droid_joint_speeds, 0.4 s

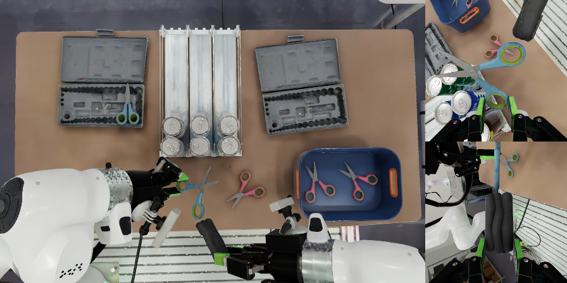R joints 25 -46 12 -157 71 121 -2, 231 -40 258, -9 81 -58, -1 -58 -81, 43. L joints -56 -21 21 -141 -31 136 110, 374 64 198, -1 -57 -82, -83 47 -31, 34. Camera 442 1 856, 5 -3 -100, -1 -100 3

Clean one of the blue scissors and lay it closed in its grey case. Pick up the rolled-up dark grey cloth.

[0.03, 0.42, 0.10, 0.18, 0.18, 0.21, -0.20, 0.97, 0.00, 0.00, 0.00, 0.00, 0.00, 0.00, 0.00, 1.00]
